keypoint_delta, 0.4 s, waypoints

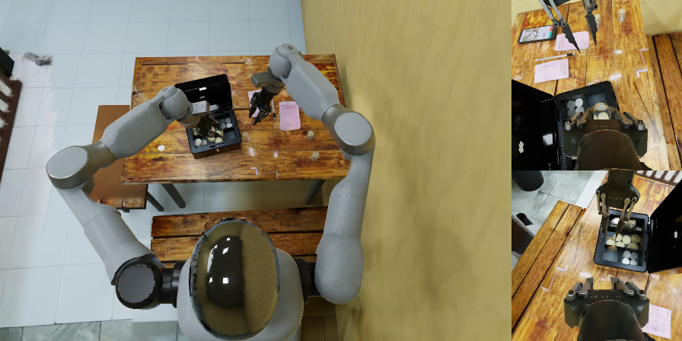R 1 1078 644, -35 92 -17, -44 0 90, 35. L -125 1125 614, 44 89 16, 5 15 -99, 30. Camera 1238, 1 93 37, 100 -1 0

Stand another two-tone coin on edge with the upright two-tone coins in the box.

R500500500498500504502500496 L512517516524481530521493471
